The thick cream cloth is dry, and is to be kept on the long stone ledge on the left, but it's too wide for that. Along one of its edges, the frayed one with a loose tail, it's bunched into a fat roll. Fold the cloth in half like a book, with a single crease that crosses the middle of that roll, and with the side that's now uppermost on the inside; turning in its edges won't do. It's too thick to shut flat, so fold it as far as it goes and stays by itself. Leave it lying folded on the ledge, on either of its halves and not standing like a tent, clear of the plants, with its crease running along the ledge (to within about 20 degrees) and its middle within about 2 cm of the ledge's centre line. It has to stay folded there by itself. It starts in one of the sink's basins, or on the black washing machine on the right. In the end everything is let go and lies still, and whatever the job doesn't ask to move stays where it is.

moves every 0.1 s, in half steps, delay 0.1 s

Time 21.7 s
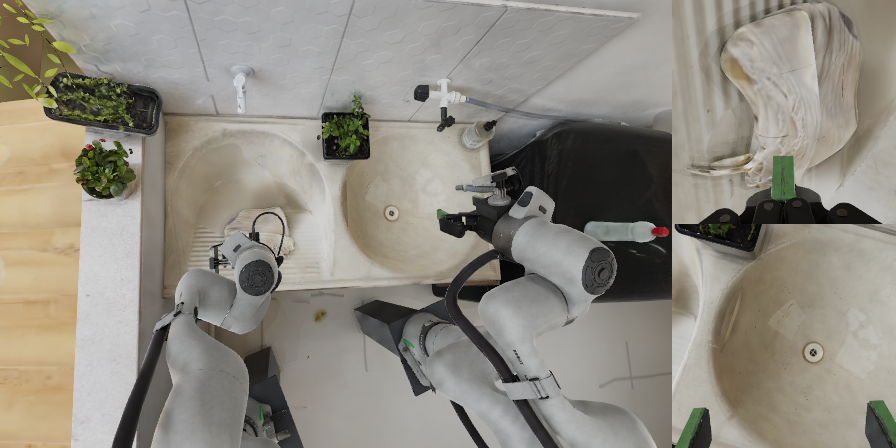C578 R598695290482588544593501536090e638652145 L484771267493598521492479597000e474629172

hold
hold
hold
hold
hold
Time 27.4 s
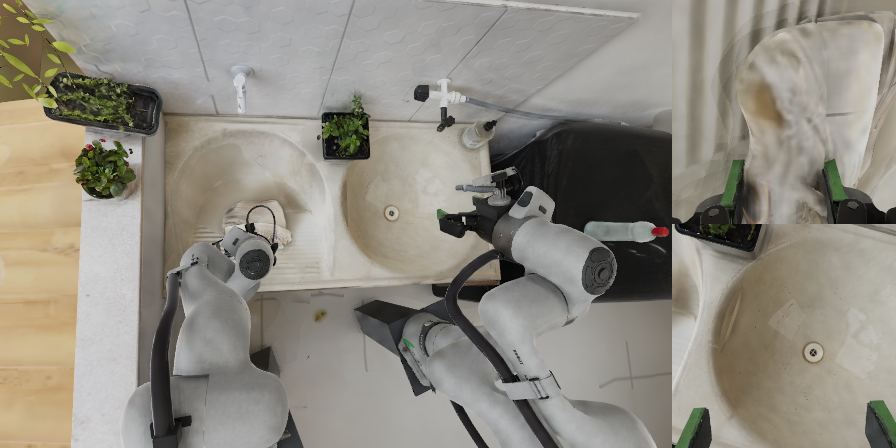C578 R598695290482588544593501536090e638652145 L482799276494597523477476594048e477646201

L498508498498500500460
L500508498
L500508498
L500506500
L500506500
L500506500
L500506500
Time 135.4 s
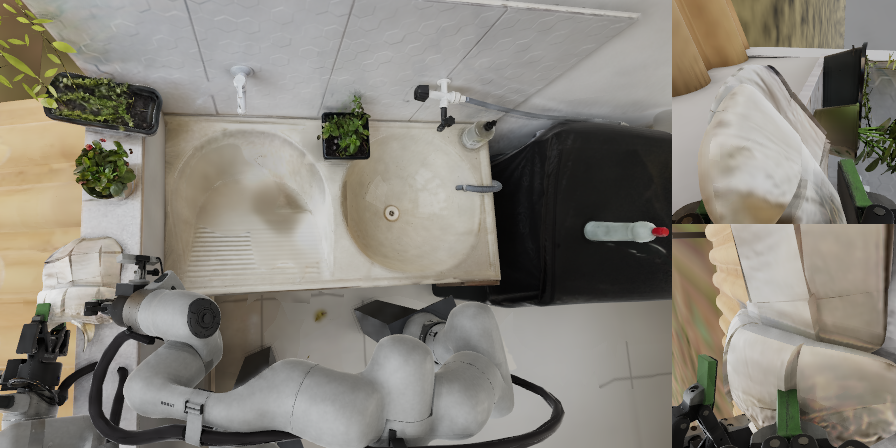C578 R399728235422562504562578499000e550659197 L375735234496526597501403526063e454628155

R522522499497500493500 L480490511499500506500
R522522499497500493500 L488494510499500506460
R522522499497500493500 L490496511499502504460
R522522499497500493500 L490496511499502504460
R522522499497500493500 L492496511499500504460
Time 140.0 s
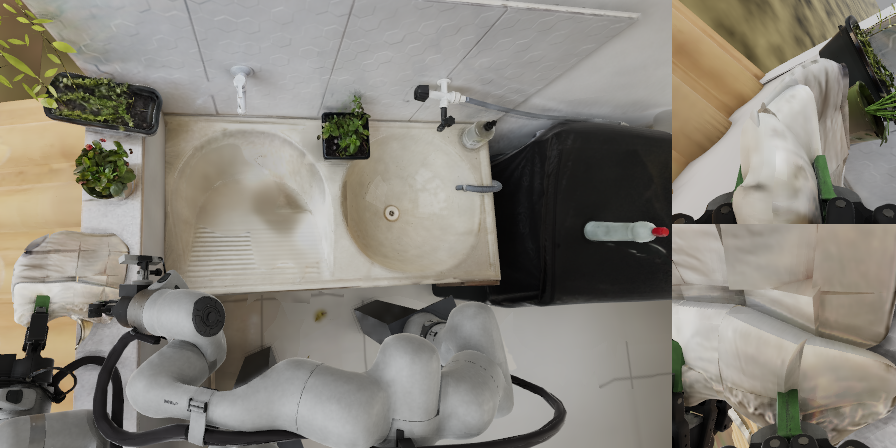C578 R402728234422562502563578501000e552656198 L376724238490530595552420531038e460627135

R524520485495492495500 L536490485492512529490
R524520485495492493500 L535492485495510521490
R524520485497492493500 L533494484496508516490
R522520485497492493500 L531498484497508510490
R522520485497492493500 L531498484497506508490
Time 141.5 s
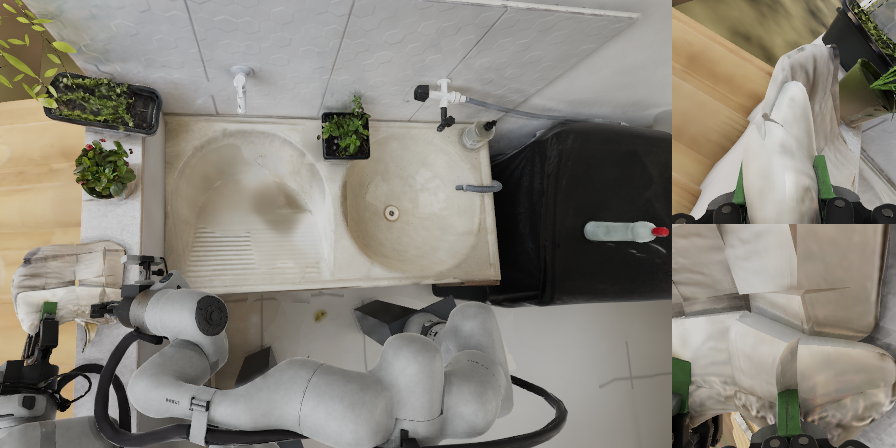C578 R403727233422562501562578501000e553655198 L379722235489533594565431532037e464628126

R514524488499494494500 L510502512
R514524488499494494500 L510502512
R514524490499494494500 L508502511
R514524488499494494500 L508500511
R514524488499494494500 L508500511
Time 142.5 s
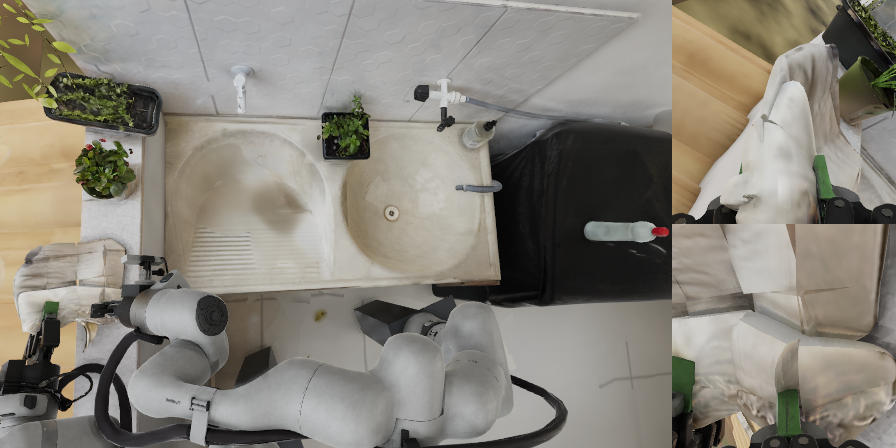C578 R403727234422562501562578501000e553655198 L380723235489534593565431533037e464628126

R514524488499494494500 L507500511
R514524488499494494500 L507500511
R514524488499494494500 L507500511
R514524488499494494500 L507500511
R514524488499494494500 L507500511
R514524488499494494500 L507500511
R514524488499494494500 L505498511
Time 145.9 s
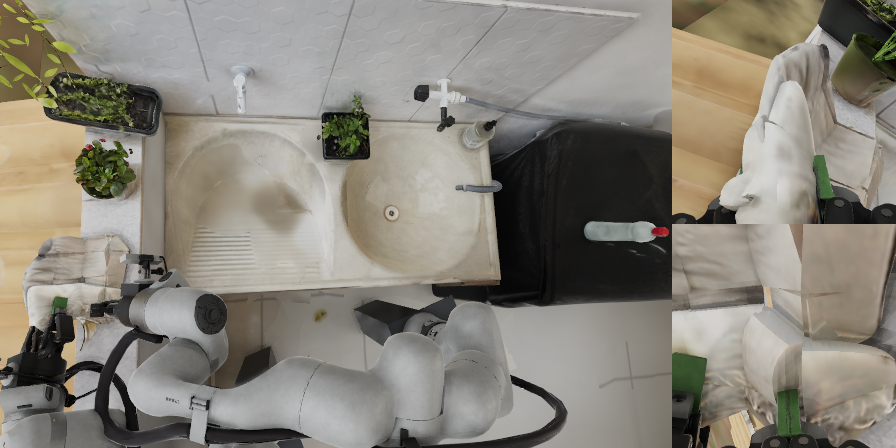C578 R403727234422563500563578502000e553655198 L383722237487536592582452530037e466628124

R489522494497496495500 L503474494496500554490
R491522495497496495500 L503476492497500550490
R491522493499496496500 L501478492497498548490
R491522493499496496500 L497480492498498540490
R491522493499496496500 L497480492497496538490
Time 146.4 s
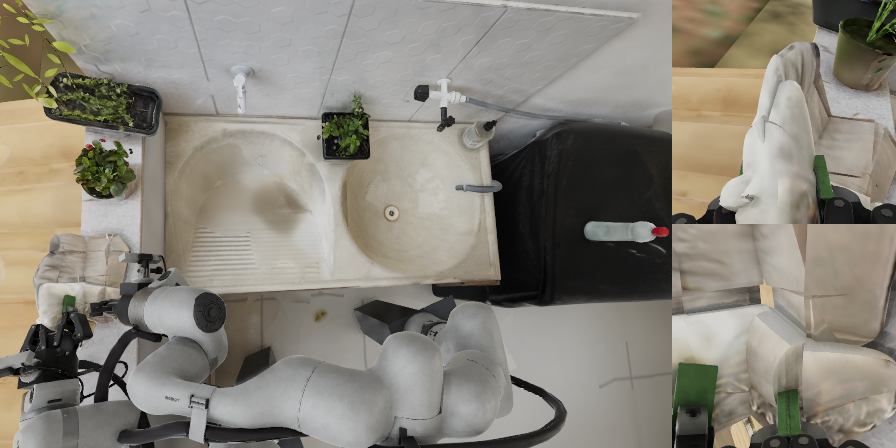C578 R402727234422563500563578502000e553655198 L387720238480534592594481528037e469629121

R491522493499496496500 L497480492496496540490
R491522493499496496500 L495482491497496536490
R491522493499496496500 L491482491500496526490
R491522493499496496500 L485484490502494514490
R491522493499496496500 L483484490503494508490
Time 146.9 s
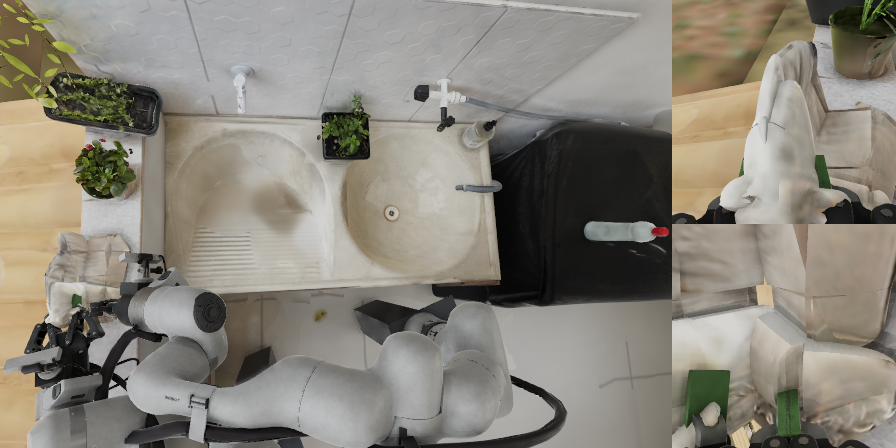C578 R402727234422563500563578502000e553655198 L390719238475532591597501526037e472629120

R491522493499496496500 L481484491503492505490
R491522493499496496500 L479484491504492503490
R491522493499496496500 L479486491504492503490
R491522493499496496500 L481486491502494502490
R491522493499496496500 L483488492
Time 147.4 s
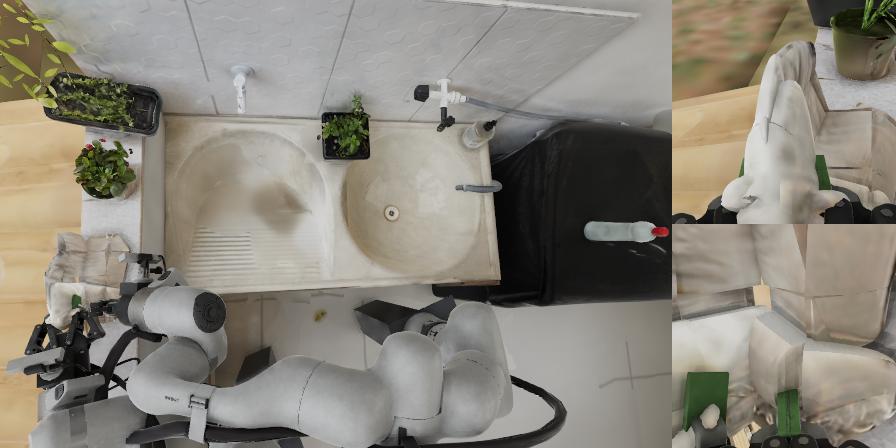C578 R402727234422563500563578502000e553656198 L389719238474531591596502527037e472629119

R493522493499496496500 L483490493
R493524495499496496500 L484492496
R495524495499496496500 L488494496
R496524497499496494500 L488496498
R496524497499496494500 L490498499
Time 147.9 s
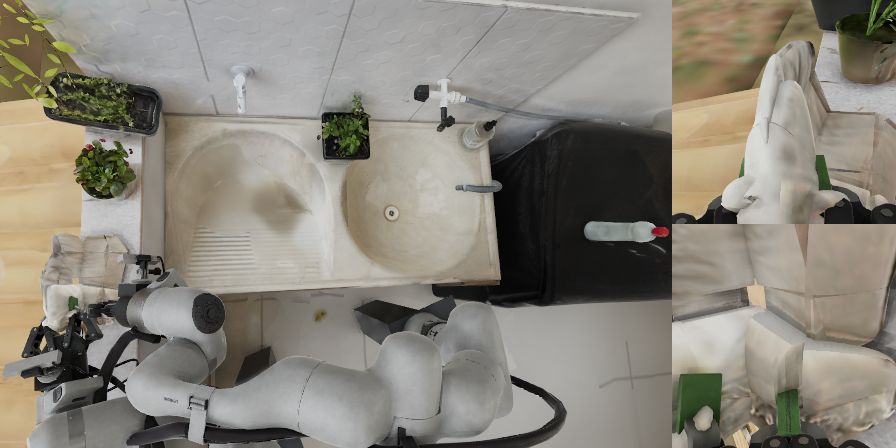C578 R402727234422562500562578502000e552656198 L389717237472530591596503528037e473629118

R496526497499496494500 L490498501
R498526500499496494500 L492500501
R498526500499496494500 L492500501
R498526500499496494500 L494502501
R498526500499496494500 L494502501
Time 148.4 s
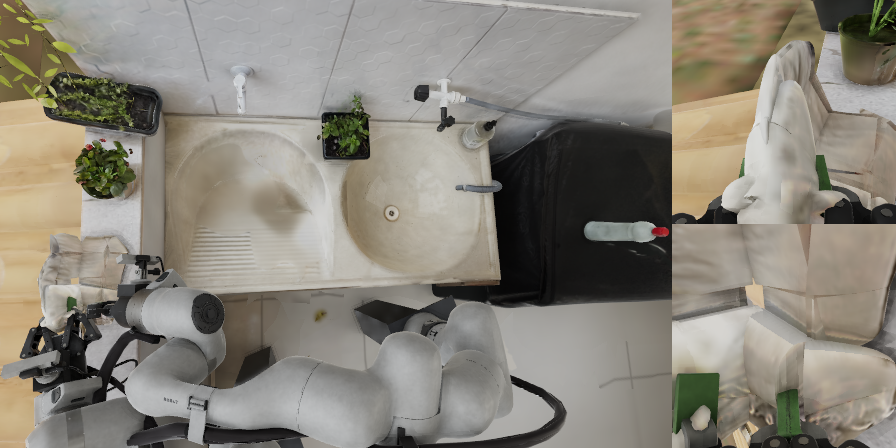C578 R401727233422562500562578502000e552656198 L388717237472530591596503528037e473629118

R500526500499496494500 L496504501
R500526500497498493500 L496504499
R500528500497498493500 L496504499
R500528500499498494500 L496506499
R500528500499496494500 L498506500
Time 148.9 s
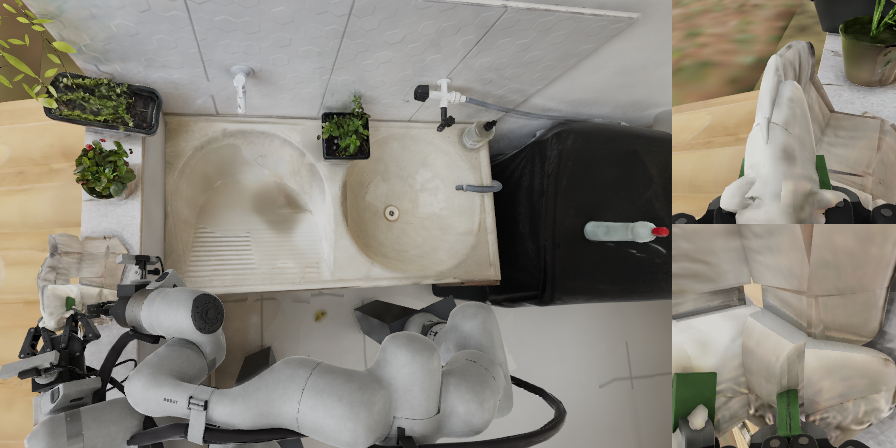C578 R401727233422562499562578502000e552656198 L388716237472530591596503529037e473629118

R500528500499496494500 L498506500
R500528500499496494500 L498504500
R502528500499496494500
R502528500499496494500
R502528500499496494500
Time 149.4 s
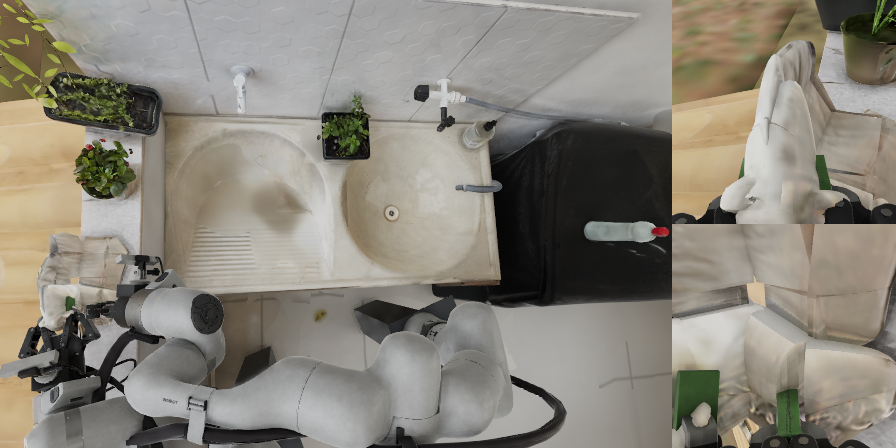C578 R401727233422562499562578502000e552656198 L387717237472531591596503529037e473629119

R502528500499496494500
R502528500499496494500
R502528500499496494500
R502528500499496494500
R502528500499496494500
R504528501499496494500
R504528501499496494500
R504528501499496494500
R504528501499496494500
R504528501499496494500
R504528501499496494500
R504528501499496494500
R504528501499496494500
R504528501499496494500
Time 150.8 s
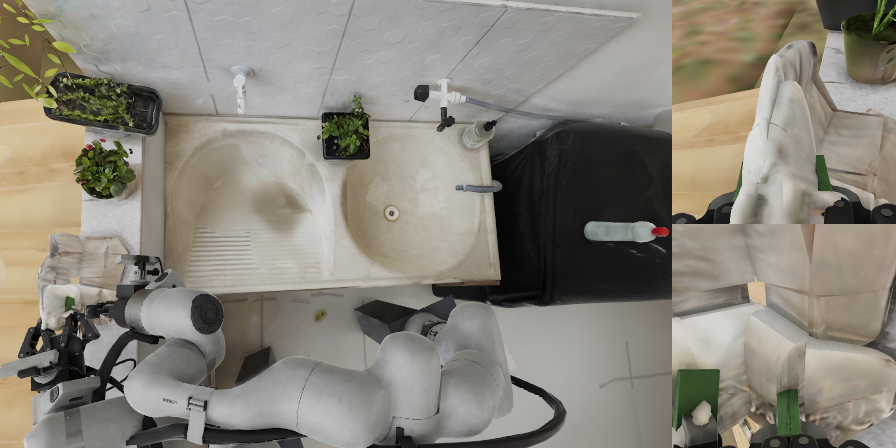C578 R401727233422562499562578502000e552656198 L387717237472531591596503529037e473629119

R504528503499496494500
R504528503499496494500
R504528503499496494500
R504528503499496494500
R504528503499498494500
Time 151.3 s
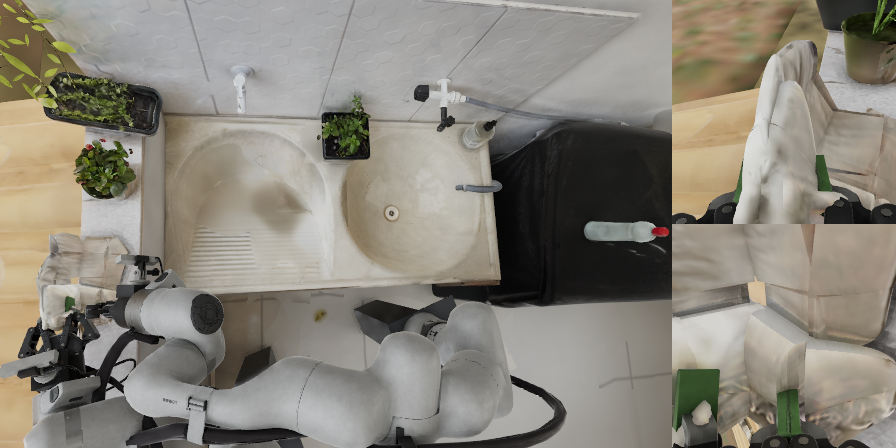C578 R401727233422562499562578502000e553656198 L387717237472531591596503529037e473629119

R504528503499498494500
R504528503499498494500
R504528503499498494500
R504528503499498494500
R504528503499498494500
R504528503499498494500
R504528503499498494500
R504528503499498494500
R504528503499498494500
R504528503499498494500
R504528503499498494500
R504528503499498494500
R504528503499498494500
R504528503499498494500
R504528503499498494500
R504528503499498494500
R504528503499498494500
R504528503499498494500
R504528503499498494500
R524494501499498494500
R544460502499498494500
R571434510497498492500
R594410518497498490500
R610410522496496487500
R616414525496496485500 L506500503
R608432520494496487500 L507500505
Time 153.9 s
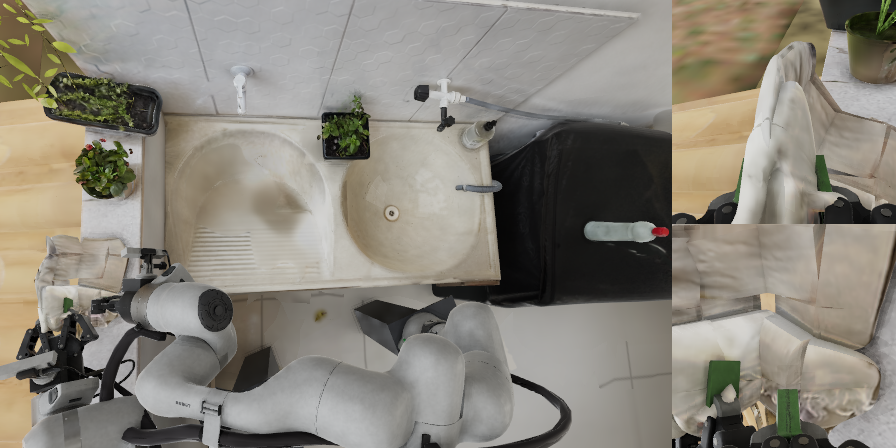C578 R409718237424565501565576503000e559648199 L386717237471531591596504529037e473629119

R606440519494498485500 L507500505
R602446519494498487500 L507500505
R594448518496498487500 L507500505
R574458508495498491500 L507500505
R566462505495498491500 L507500505
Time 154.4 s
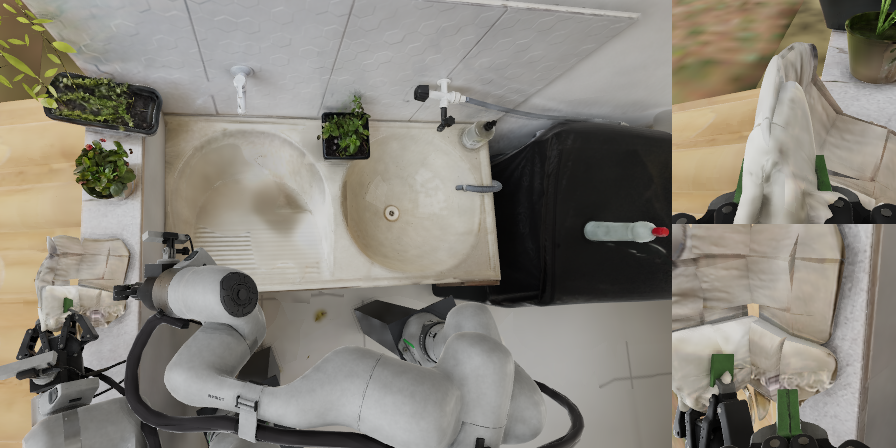C578 R423709244429570500570571503000e571638201 L386717237471531591596504529036e473629119

R558466502495498493500 L507500505
R552466503497498493500 L506500503
R548466503497498493500 L504502501
R542468502497500495500
R538470501
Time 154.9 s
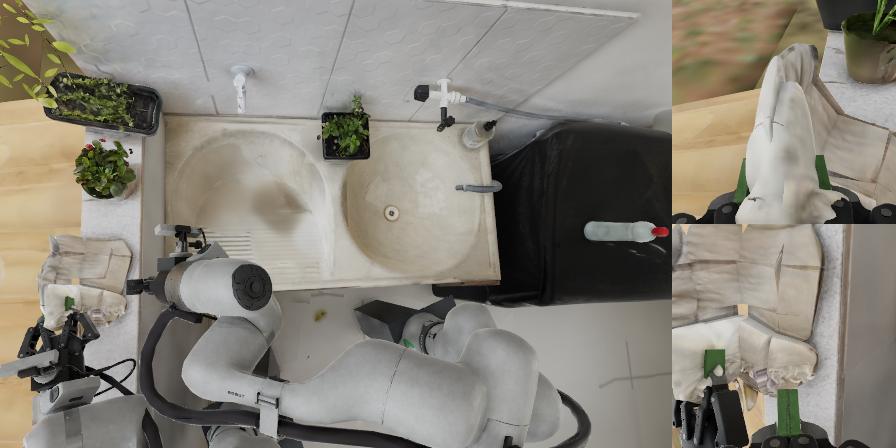C578 R430706246431573500573569503000e578634202 L387717237472531591596504529036e473629119

R536472501497500495500
R534472501
R534472501
R530472500
R527476498
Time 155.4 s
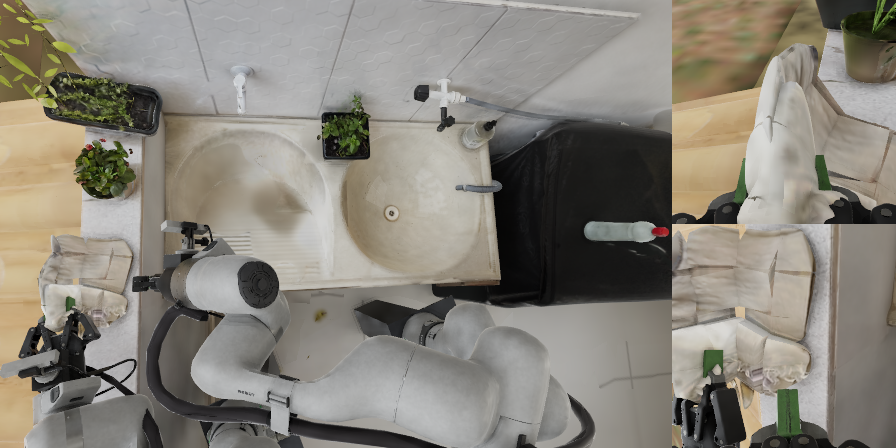C578 R434704247432574500574568503000e581633203 L387717237472531591596503529036e473629119

R521478495
R519480495
R517480494
R515480494
R515482496
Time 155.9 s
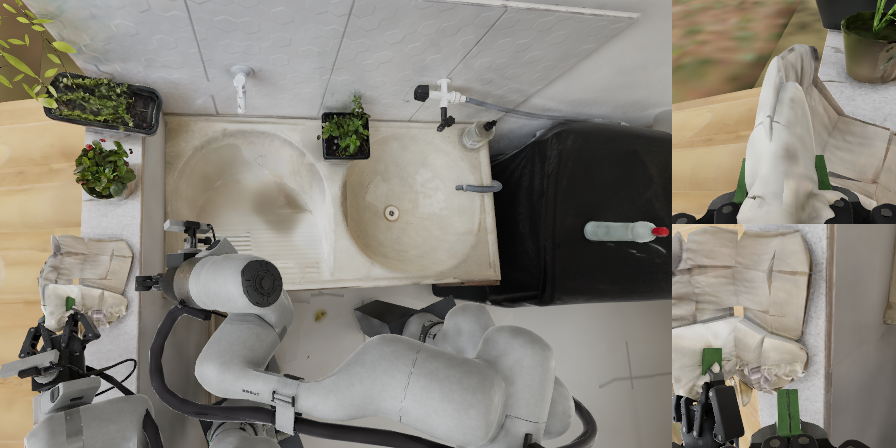C578 R435703247433574500574567503000e583632203 L387717237472531591596503529036e473629119

R510486497
R506494499
hold
R498504500
R496504499
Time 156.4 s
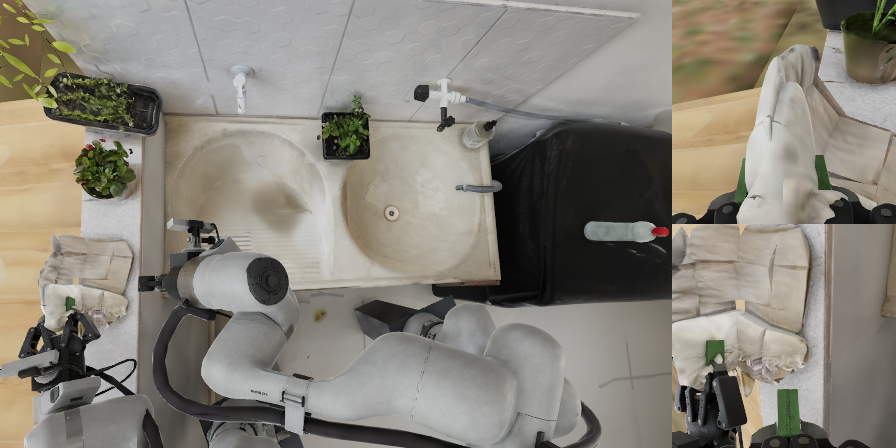C578 R437700247433574498574567502000e585631204 L387717237472531591596503529036e473629119

R496502501
R495500503
R495500503
R495500503
R495500503
R495500503
R495500503
R495500503
R495500503 L504502503501492504490
R495500503 L508506503503486510490
R495500503 L510506503502482514490
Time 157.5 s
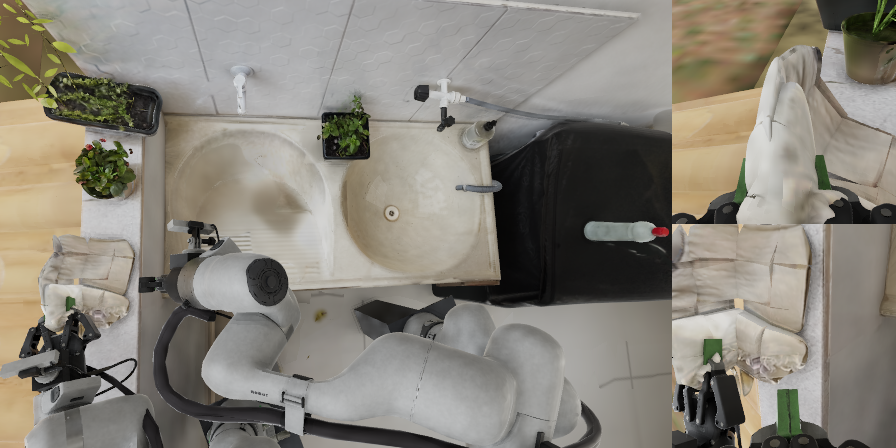C578 R437701246433574498574567502000e585631204 L388717237471530591595503530036e474629120

R495500503 L512508504499480518490e564484560
R495498503 L510508501499478520490e599482597
R495498503 L506514499497478520490e611484613
L498522498496484514490e579488596
L494524497495488509490
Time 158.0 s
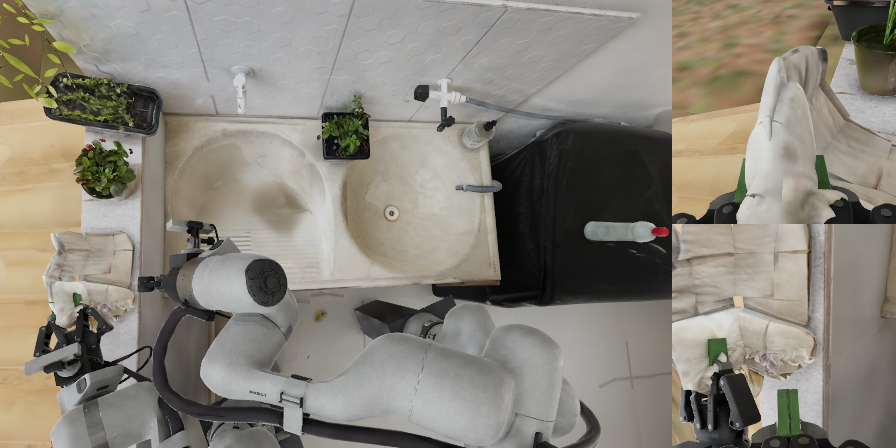C578 R437701247433574499574567502000e585631204 L391716239459525588591510540036e484628127

L490518497497492504490
L490510501
L492508503
L493508503
L495508503
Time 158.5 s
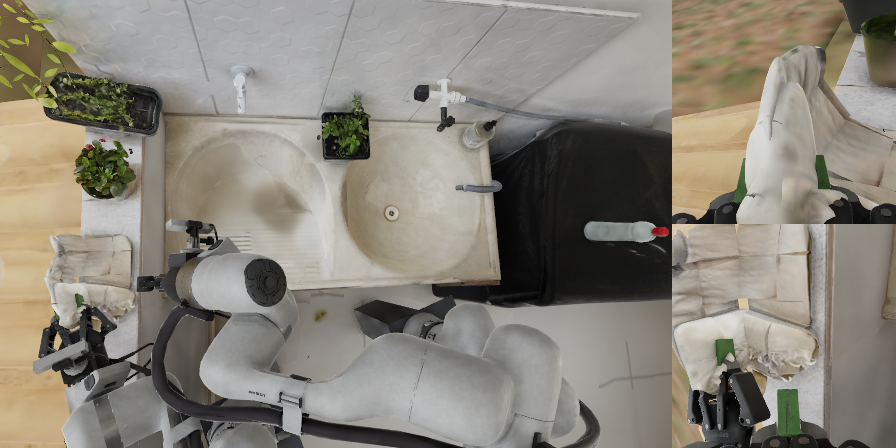C578 R437701247433574499574567502000e585631204 L391718238455525586590512543036e490627133

L495506503
L497504504
hold
hold
hold
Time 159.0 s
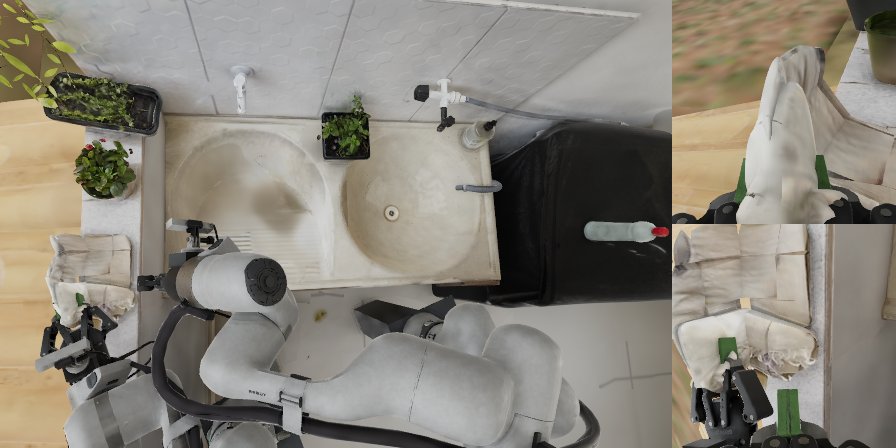C578 R437701247433574499574567502000e585631204 L390719238454525585589513544036e490627135

hold
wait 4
L506500501494502511490
L510500501489502523490
L514502502486502528490e598520579
L513502496489500521490
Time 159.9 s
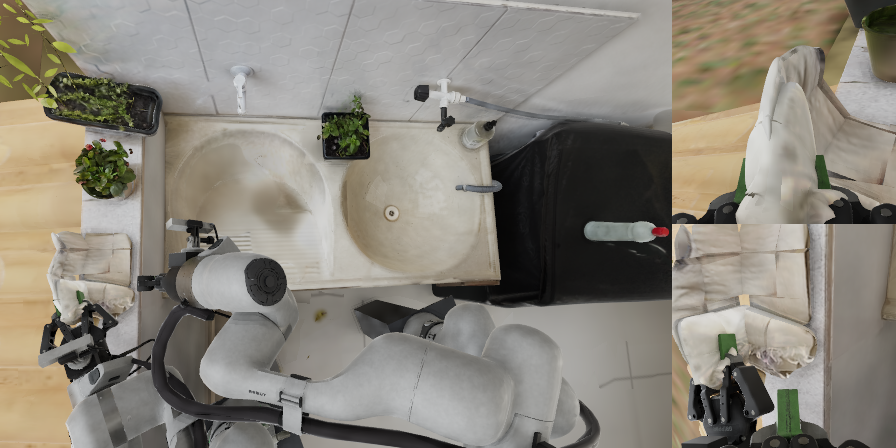C578 R437701247433574499574567502000e585631204 L390719239454525585589518543036e491627138

L512500488494500513490
L510496485497500506540
L508496483499500504540
L506496485502498502540
L506498485502498500540
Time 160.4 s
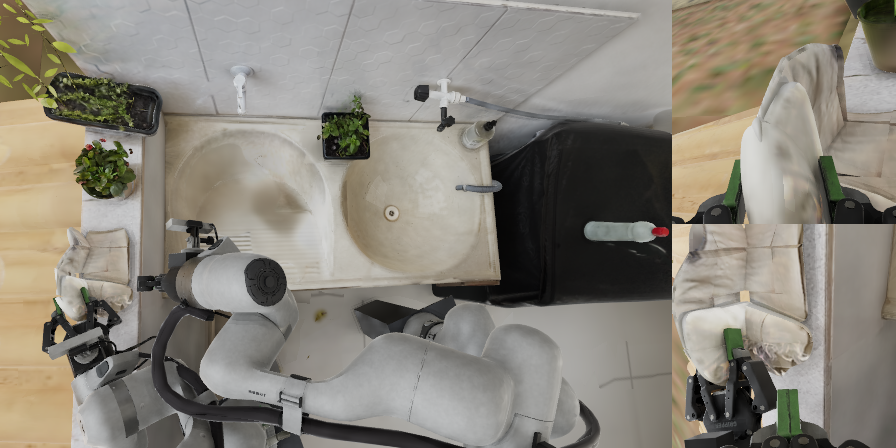C578 R437701247433574499574567502000e585631204 L391720241452526584587528541051e499628146

L508498487502500500536
L507498491500500500526
L505498497500500500517
L502498500500500498507
hold
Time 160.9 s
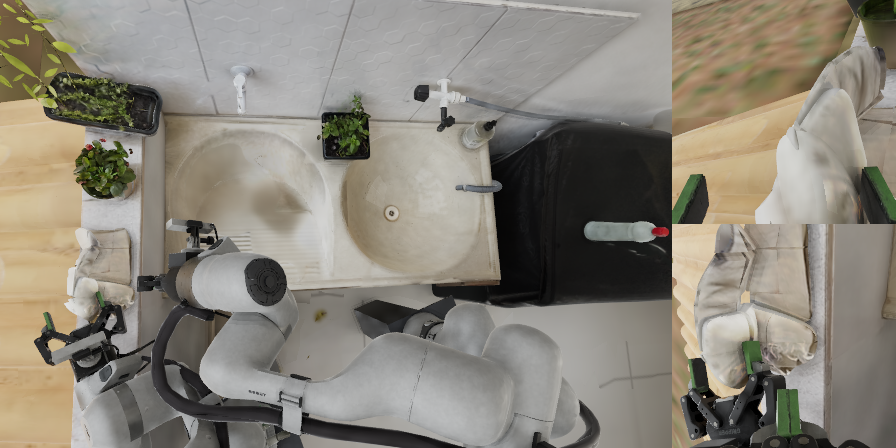C578 R437701247433574499574567502000e585631204 L392719239452525584587528541091e502629145

hold
hold
hold
hold
hold
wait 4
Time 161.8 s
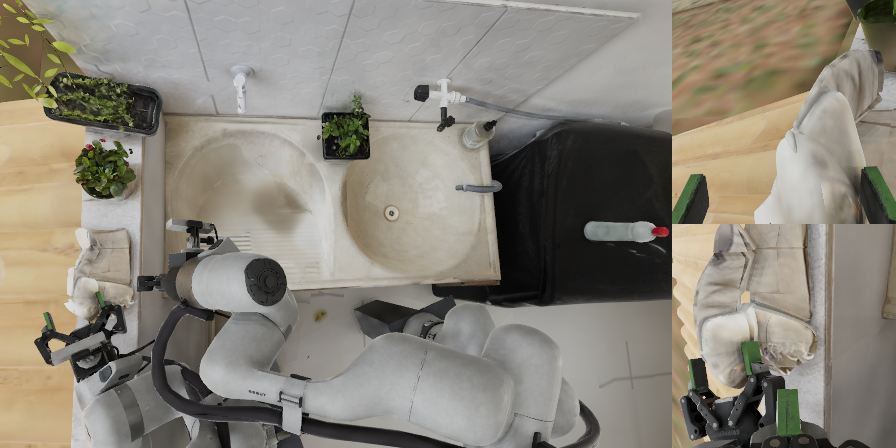C578 R437701247433574499574567502000e585631204 L392719239452525584587528542091e502629145

hold
hold
hold
hold
hold
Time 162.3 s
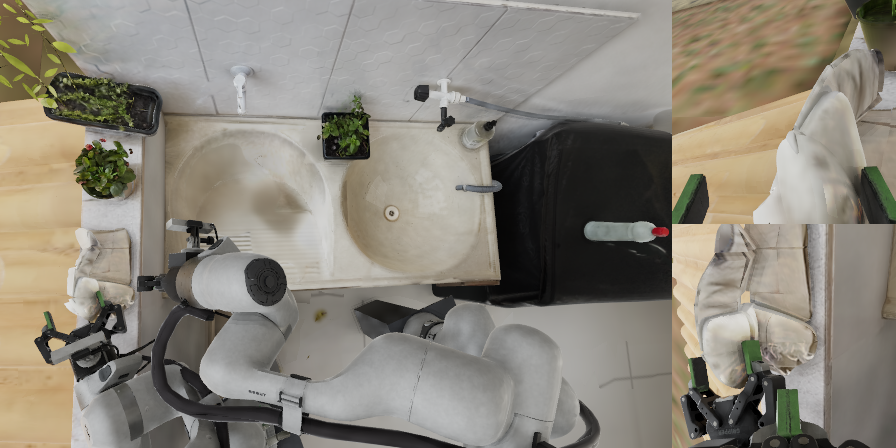C578 R437701247433574499574567502000e585631204 L392719239452525584587527541091e502629145

hold
hold
hold
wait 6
L517488480495506495500
L532478462490512488500
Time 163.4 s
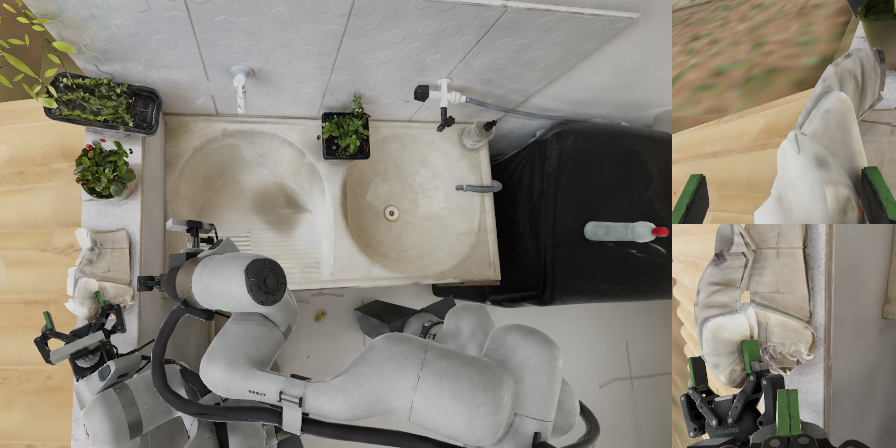C578 R437701247433574499574567502000e585631204 L392720239452526584587527541091e502630144

L540460447488514482500
L549444440489514480500e591552400
L548434448483510479500e584556393
L543430456475508478500
L535424467469506477500
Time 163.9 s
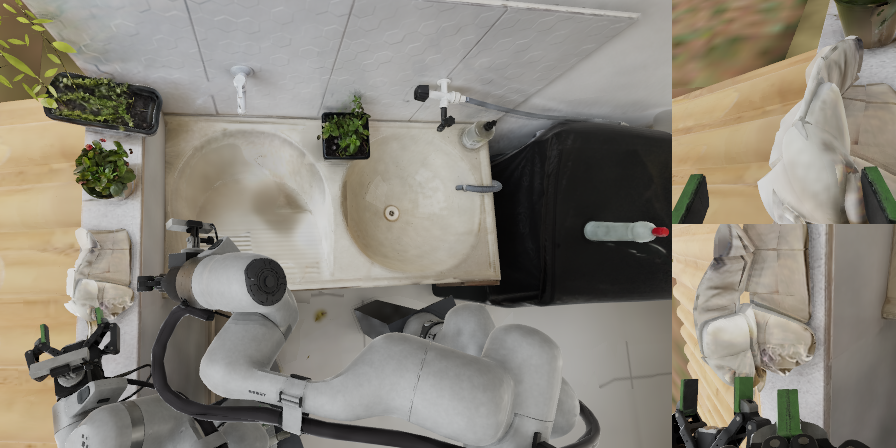C578 R437701247433574499574567502000e585631204 L395714231464542583593522530091e510634135

L526422473465504475500
L519422479463504475500
L517424480462504472500
L511428477460504470500
L508434475460502470500
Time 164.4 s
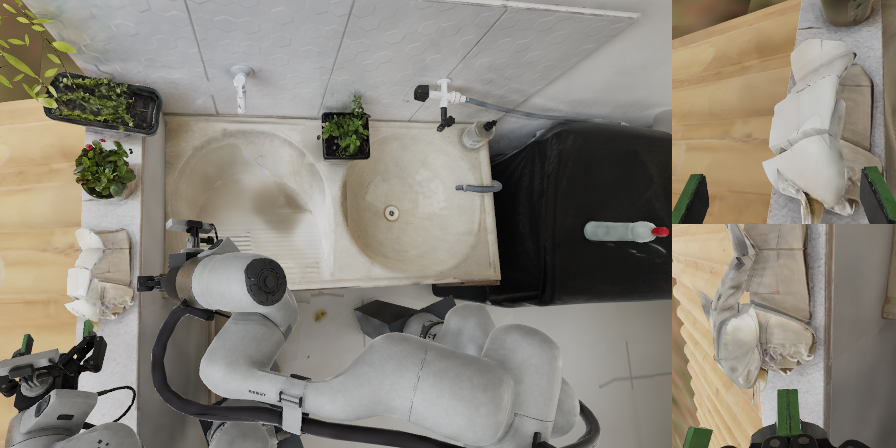C578 R437701247433574499574567502000e585631204 L398698227473565571596516522091e519640130

L507436479458504468500
L507438483456504467500
L505460493469504473500
L502484502480504481500
L503506507490504486500
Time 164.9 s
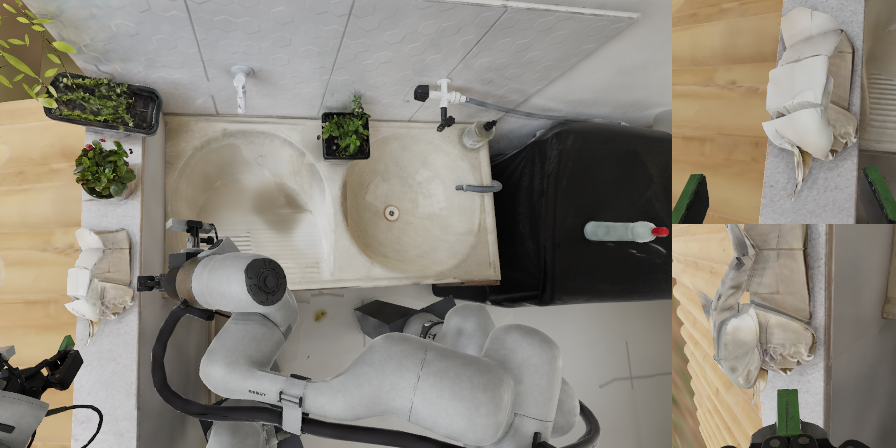C578 R437701247433574499574567502000e585631204 L398684222483582554598508518091e519638138

L509516505493504489500
L512514502495504489500
L514512500497502492500
L510508499499502494500
L506504499
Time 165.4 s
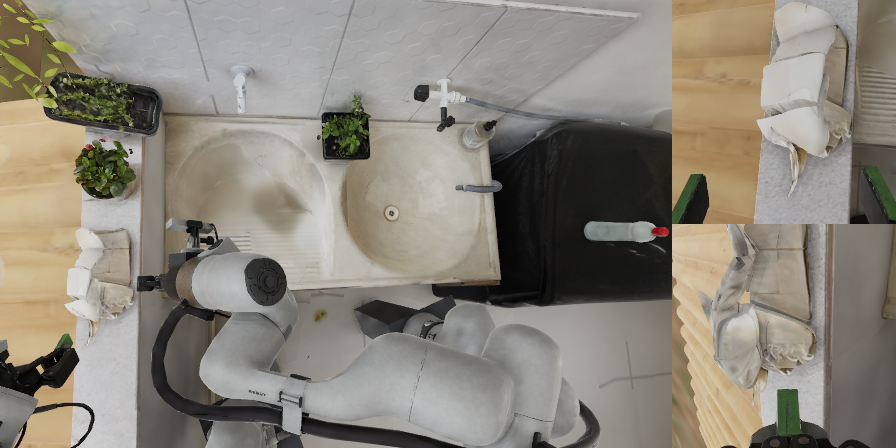C578 R437701247433574499574567502000e585631204 L398685223487584552598505517091e516636140

L504502501
hold
hold
hold
R533478495499500496540
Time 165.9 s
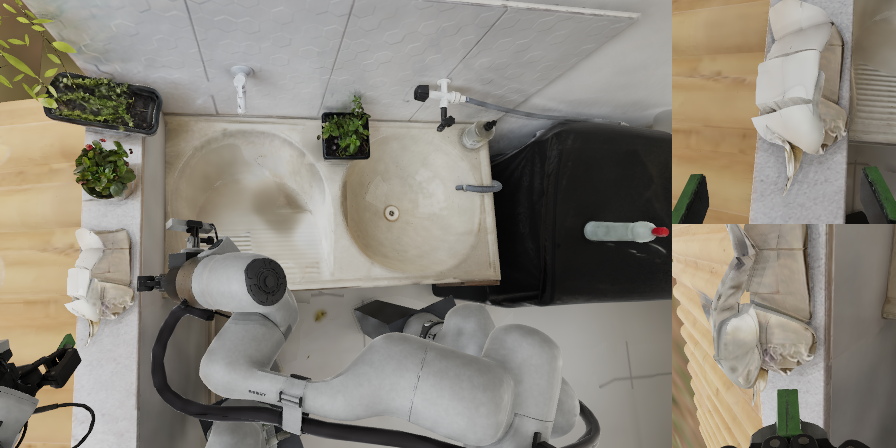C578 R437701247433574499574567502000e585631204 L399686223488585552599503517091e516636140

R566456491499500492540
R599436488500500488540
R622426483498502486540
R602448480495502489540
R572476480495502493540
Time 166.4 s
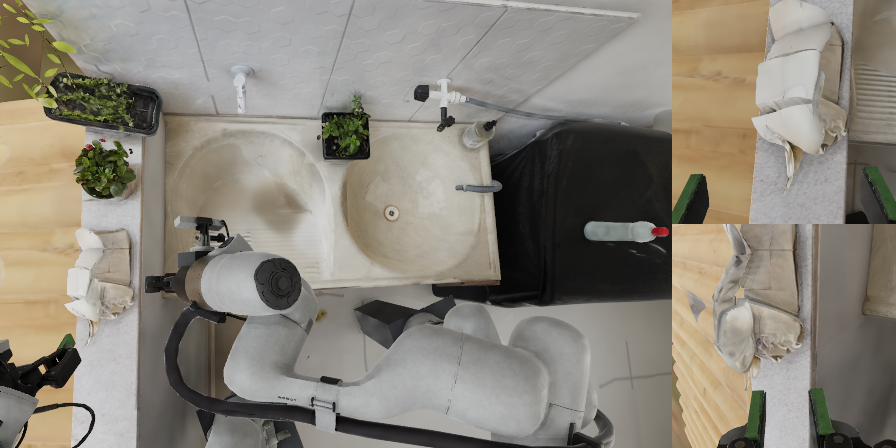C578 R446691247437578499577563505034e595628207 L399686223488585552599503517091e516636140

R541502482496502497540
R518520486498504498540
R508522489499504496534
R503518492500506498525
R501510496500504500516
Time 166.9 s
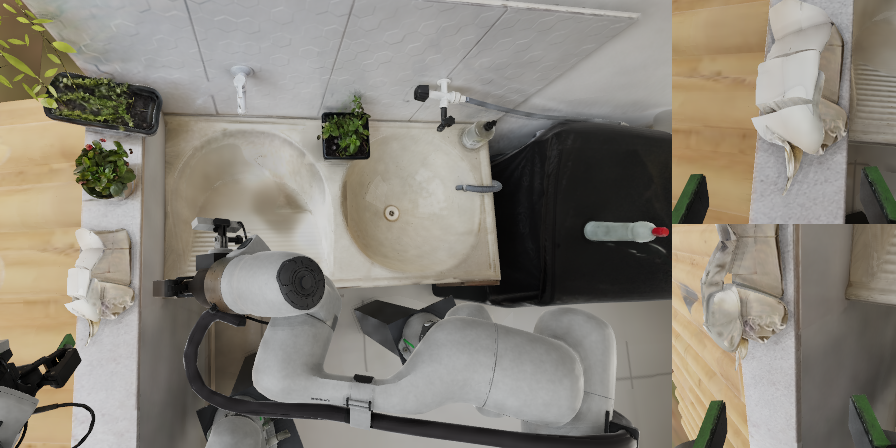C578 R453689245439579497579562504079e604626210 L399686223488585552599503517091e516636140

R500504502500504500507
R499498504
R499496506
R499496504
R500496500
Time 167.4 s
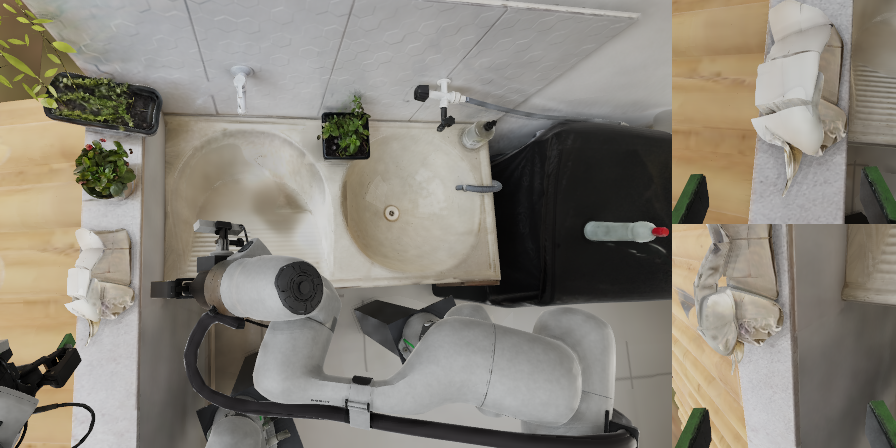C578 R453690245439579498579561502090e604626210 L399686223488585552599503517091e516636140

hold
hold
hold
hold
hold
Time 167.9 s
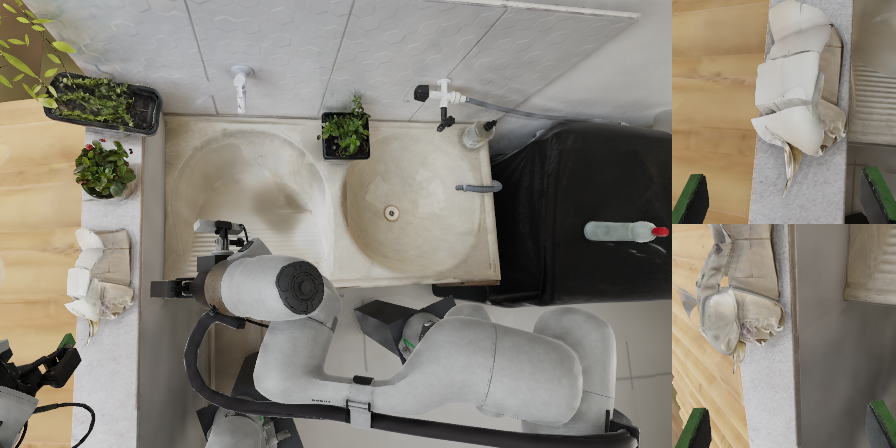C578 R453690245439579498579561502090e604626210 L399686223488585552599503517091e516636140

hold
hold
hold
hold
hold
